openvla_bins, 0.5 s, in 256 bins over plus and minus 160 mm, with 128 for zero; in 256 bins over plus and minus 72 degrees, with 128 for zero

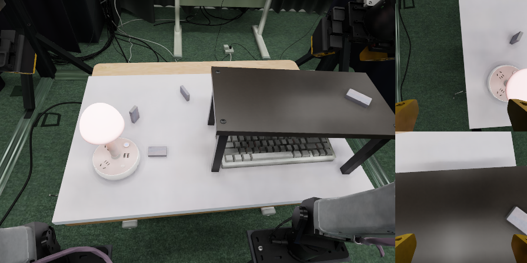R 271 -149 441, -7 17 98, 100 7 6, 83. L -333 -109 398, -7 19 98, 100 0 7, 76. Camera 558, 6 -60 -79

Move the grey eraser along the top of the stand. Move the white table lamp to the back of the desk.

184 153 146 115 157 170 195 148 194 168 147 153 171 163
